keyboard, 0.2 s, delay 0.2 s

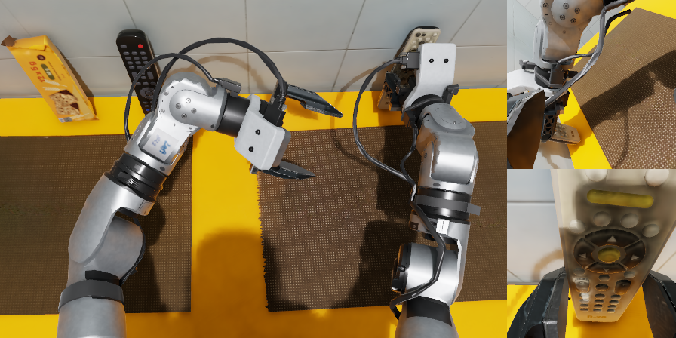R 244 613 316, -2 59 81, 100 2 1, 45. L 83 494 162, 93 29 -21, -34 56 -76, 79. Camera 701, 0 97 25, 100 0 0

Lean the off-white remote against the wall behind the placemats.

R> r1 w1 x45
